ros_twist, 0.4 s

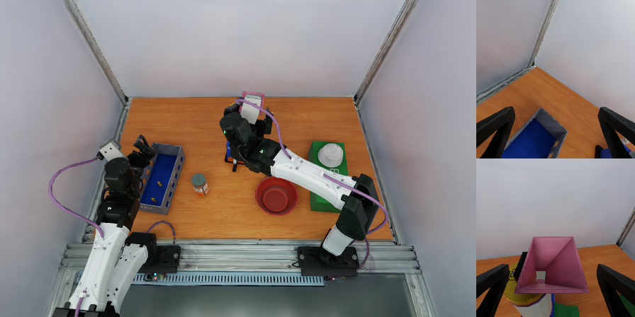R 376 -38 354, 97 -15 -19, -16 -99 -2, 92. L 281 340 286, 95 26 -20, 32 -83 46, 92. Camera -160 -12 966, 51 2 -86, 1 -100 -1

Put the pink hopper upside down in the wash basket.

right_twist: {linear: {x: 0.000, y: 0.000, z: -0.001}, angular: {x: -0.01, y: 0.00, z: 0.00}}
right_gripper: {position: 0.092}
left_twist: {linear: {x: 0.000, y: 0.000, z: 0.000}, angular: {x: 0.00, y: 0.00, z: 0.00}}
left_gripper: {position: 0.092}
